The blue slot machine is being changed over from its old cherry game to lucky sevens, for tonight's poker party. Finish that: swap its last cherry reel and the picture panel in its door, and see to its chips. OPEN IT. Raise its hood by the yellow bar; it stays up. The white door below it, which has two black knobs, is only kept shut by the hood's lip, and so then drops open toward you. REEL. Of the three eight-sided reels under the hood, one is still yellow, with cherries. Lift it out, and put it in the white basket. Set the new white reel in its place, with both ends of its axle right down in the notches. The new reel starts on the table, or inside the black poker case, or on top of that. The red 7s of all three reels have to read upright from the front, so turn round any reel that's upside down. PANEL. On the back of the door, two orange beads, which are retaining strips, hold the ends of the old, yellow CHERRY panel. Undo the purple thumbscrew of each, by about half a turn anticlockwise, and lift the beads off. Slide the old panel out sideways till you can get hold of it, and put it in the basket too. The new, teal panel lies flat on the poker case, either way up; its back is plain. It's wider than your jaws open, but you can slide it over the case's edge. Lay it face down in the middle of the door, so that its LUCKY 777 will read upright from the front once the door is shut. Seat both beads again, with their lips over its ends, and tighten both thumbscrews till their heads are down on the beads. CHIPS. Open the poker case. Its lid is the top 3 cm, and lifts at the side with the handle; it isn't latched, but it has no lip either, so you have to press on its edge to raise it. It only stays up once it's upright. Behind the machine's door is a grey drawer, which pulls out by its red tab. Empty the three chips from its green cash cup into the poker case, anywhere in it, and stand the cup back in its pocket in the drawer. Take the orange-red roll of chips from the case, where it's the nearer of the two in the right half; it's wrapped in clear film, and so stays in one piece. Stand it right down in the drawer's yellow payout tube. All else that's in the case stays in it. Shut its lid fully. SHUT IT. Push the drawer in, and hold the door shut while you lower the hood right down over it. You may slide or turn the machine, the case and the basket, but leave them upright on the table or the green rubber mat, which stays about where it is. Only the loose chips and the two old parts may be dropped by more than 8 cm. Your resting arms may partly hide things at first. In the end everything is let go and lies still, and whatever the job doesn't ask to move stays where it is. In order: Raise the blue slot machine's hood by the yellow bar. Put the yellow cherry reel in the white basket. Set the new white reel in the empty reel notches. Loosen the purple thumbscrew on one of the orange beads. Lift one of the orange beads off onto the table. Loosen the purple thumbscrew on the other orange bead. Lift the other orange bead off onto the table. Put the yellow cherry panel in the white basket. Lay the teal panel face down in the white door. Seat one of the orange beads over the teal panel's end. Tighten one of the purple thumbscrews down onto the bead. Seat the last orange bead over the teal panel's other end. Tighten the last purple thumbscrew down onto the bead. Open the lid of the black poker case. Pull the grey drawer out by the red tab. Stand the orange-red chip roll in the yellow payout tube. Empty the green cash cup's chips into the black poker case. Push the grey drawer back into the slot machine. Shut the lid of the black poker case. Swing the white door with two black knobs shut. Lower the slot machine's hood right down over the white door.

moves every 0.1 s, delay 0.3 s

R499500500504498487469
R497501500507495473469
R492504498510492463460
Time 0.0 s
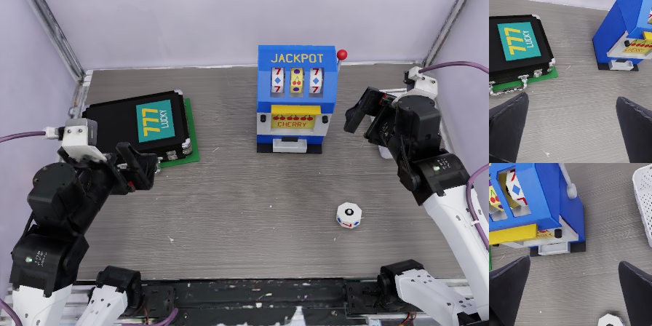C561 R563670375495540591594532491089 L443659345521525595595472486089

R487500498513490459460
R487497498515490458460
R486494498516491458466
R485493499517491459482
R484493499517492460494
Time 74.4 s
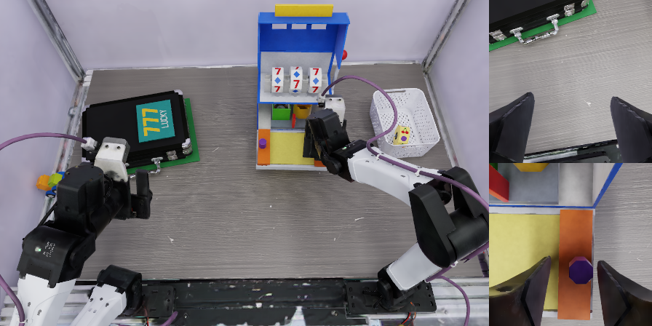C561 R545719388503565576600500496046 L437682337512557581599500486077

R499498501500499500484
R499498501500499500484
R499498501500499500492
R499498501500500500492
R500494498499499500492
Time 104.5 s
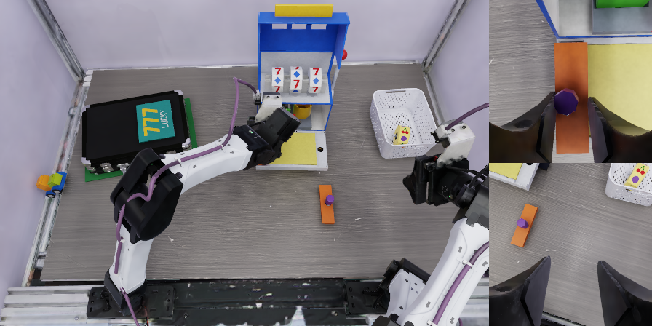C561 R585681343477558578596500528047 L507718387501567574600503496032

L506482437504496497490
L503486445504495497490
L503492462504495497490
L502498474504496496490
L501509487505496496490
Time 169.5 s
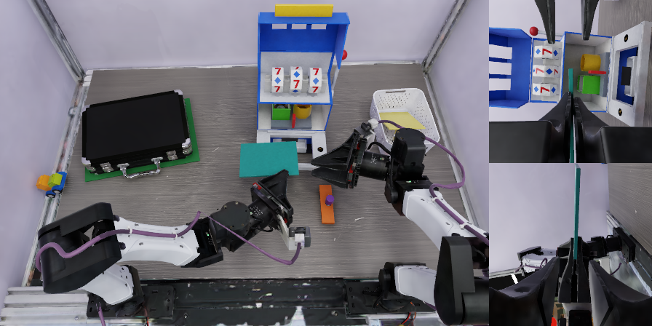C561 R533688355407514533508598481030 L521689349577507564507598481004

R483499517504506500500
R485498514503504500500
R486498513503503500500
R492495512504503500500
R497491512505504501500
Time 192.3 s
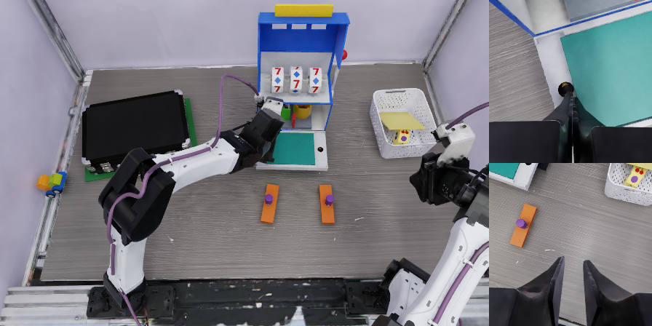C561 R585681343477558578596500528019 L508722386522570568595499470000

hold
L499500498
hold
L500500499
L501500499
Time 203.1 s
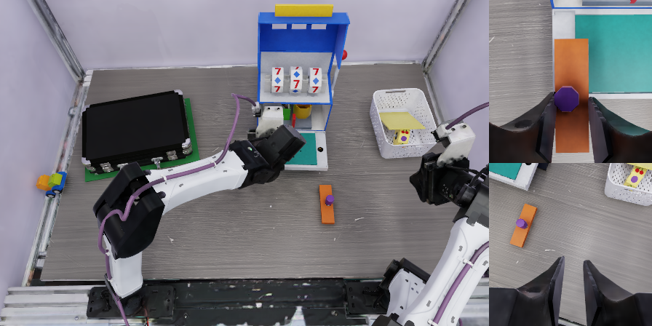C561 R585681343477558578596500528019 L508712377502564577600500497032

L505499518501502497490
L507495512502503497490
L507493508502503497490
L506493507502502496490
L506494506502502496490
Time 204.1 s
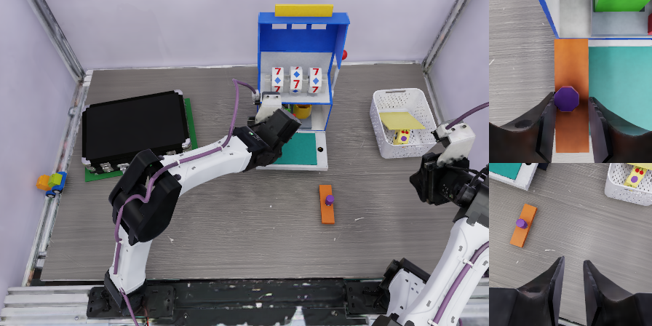C561 R585681343477558578596500528019 L507717387501566575600502498032

L499498500
hold
L499498499
L499498499
hold
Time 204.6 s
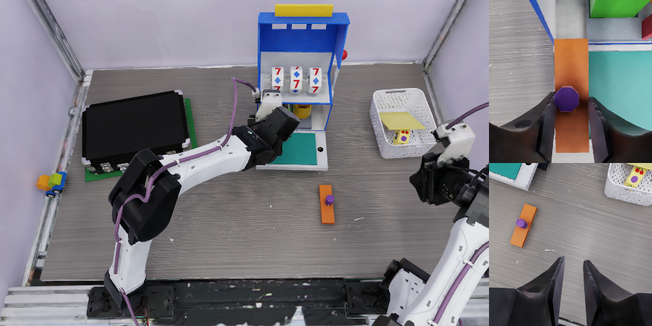C561 R585681343477558578596500528019 L508716388503565576600500496032

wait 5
L500503499501500499490
L501506499502501498490
L500511498501501499490
L497515496500501501490
L498511496
L499508497
L499507497
L498507497
L498508497
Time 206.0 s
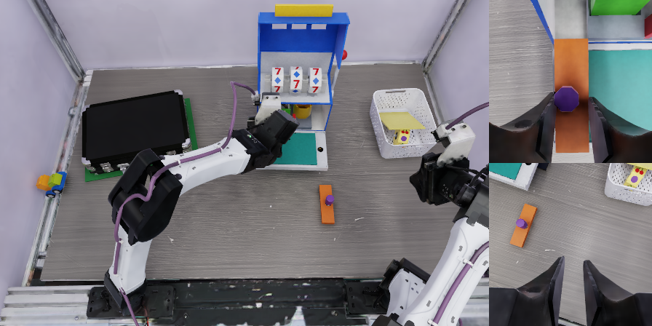C561 R585681343477558578596500528019 L508718388503564577600499496032

L498507497
L500504498
hold
hold
hold
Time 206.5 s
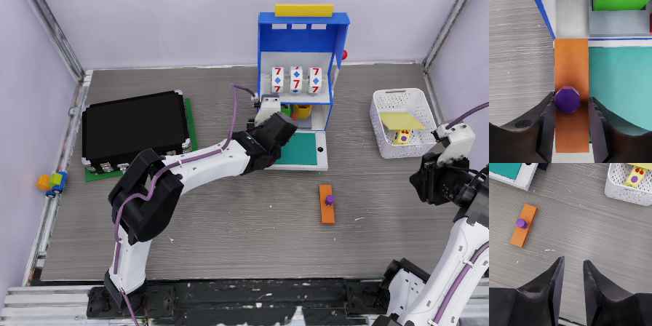C561 R585681343477558578596500528019 L508720388503564577600500496032

hold
hold
L499501499499500500514
L499501499499500500510
L499501499499500500508
hold
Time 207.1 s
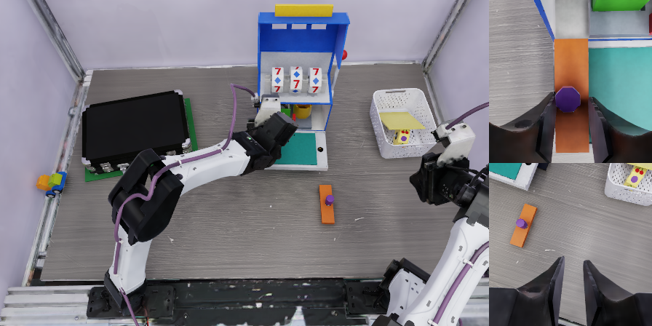C561 R585681343477558578596500528019 L508720388503564577600500496033

hold
hold
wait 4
L496494501502498501500
L493487502505496501500
L490487501505489501500
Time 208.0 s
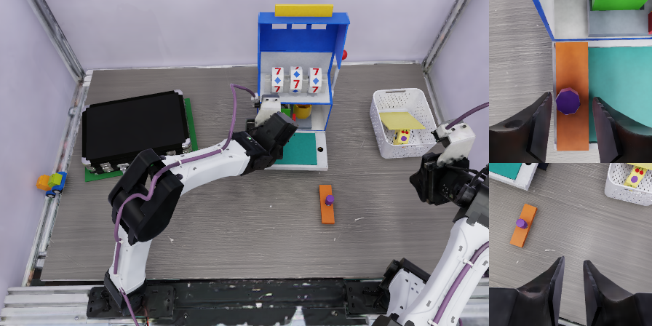C561 R585681343477558578596500528019 L508720388504564577600500495042

L486487500505482501500
L487492500504475501500
L492494500504471501500
L501497505504476500500
L503507505502482502500
L498513502500488504500
L497509502501492504500
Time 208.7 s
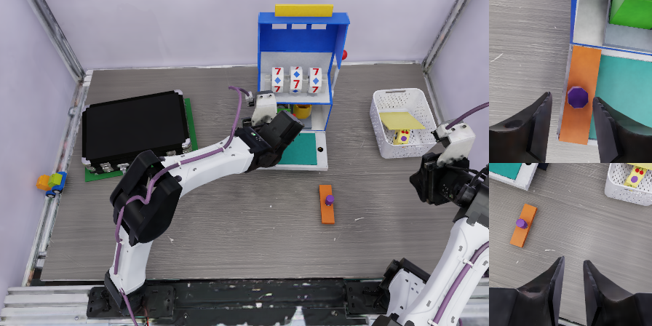C561 R585681343477558578596500528019 L506714388490561578599497515042

L497505502502494503500
L499503503502496503500
L500503504502497503500
L500502504502497503500
L500503504502498503500
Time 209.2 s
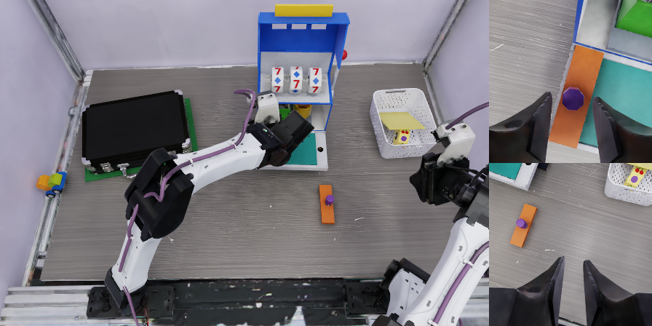C561 R585681343477558578596500528019 L506716387482562576597498525042

L499503502501498502500
L499502501
hold
hold
hold
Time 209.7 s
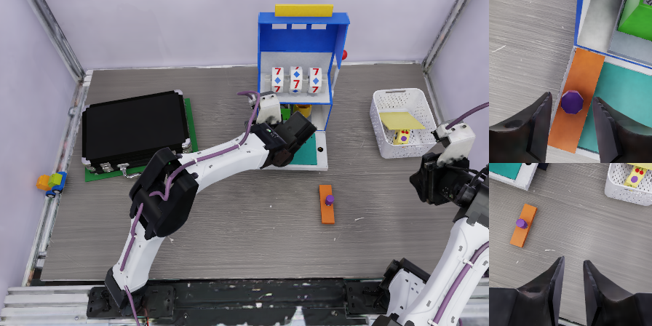C561 R585681343477558578596500528019 L506717388478560577596500527042

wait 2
L501500500500501500494
L500500500500501500494
L500500500500501500488
L500500500500501500488
L500500500500501500488
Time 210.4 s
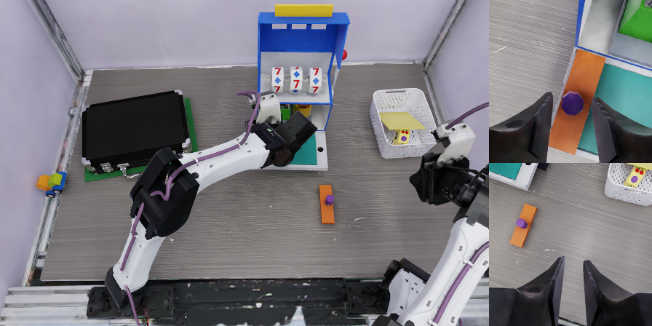C561 R585681343477558578596500528019 L506717389478560577596500528038

L501500500500501500488
L500500500500500500488
L500500500500500500488
L500500500500500500489
L500500500500500500494
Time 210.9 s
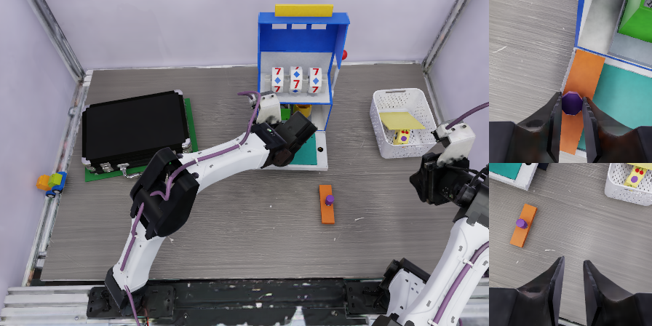C561 R585681343477558578596500528019 L506717389478560577596500528021

L500500500500500500494
L504499503501507500494
L507497506501513499504
L507498505501517499500
L509497504501518497500
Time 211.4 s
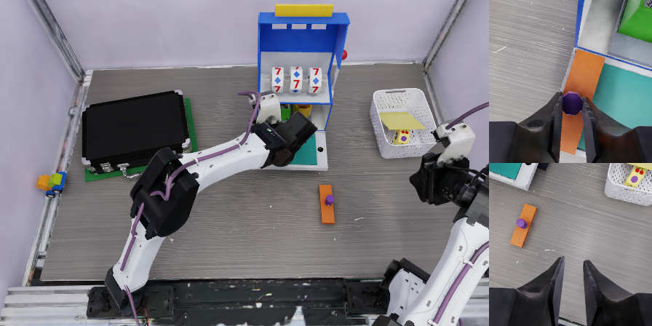C561 R585681343477558578596500528019 L506717389478560577596500528020

L509497504500520496500
L510497504500521496500
L511497503500523496500
L512497503500525496500
L513496502500529496500
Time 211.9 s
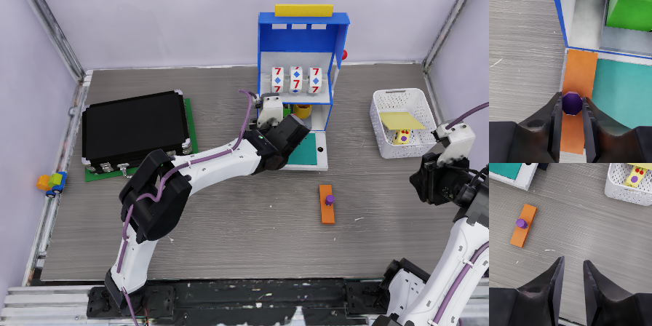C561 R585681343477558578596500528019 L507717389490558581599503510020

L514496500500533496500
L515497498500538496500
L516497496501542496500
L515498494501545496500
L514498492500546496500
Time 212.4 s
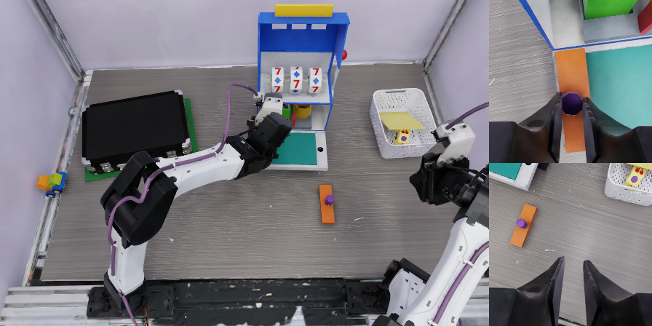C561 R585681343477558578596500528019 L508717389512559579598504482020

L512499490500547497500
L511500488500547497500
L509501487500546497500
L507502485500546497500
L505503485499544498500
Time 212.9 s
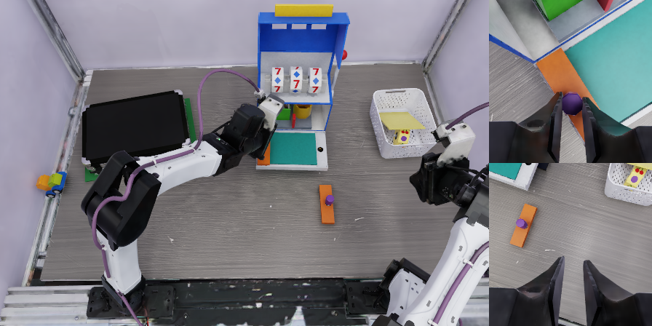C561 R585681343477558578596500528019 L509717389546561564580502440020

L504503486499542498500
L503503487497538499500
L501503488497535499500
L500503489497531499500
L500503489497528499500
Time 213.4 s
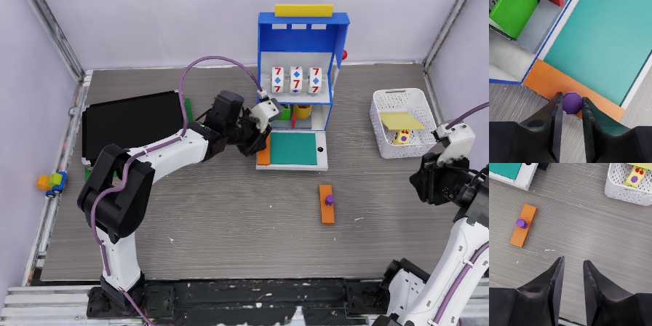C561 R585681343477558578596500528019 L509717388571559537545502411020

L499502490497525499500
L499502490496523499500
L498502491496521498500
L498502491496519498500
L497502491496518497500
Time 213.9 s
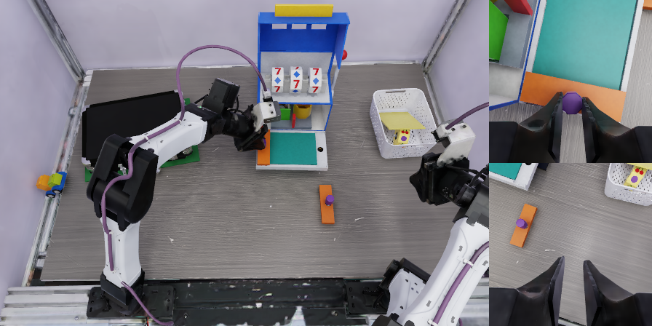C561 R585681343477558578596500528019 L510717387578561513515503401020

L497502491496517498500
L498500496496515497500
L499499500496512497500
L499499500496508497500
L499500499497505496500
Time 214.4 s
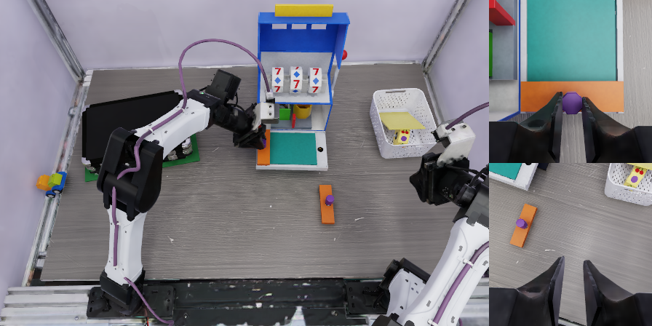C561 R585681343477558578596500528019 L510718387579561498495503400020

L499499500498504496500
L499499500498503496500
L499499500497502496500
L499499500497501496500
L499499500497501497500
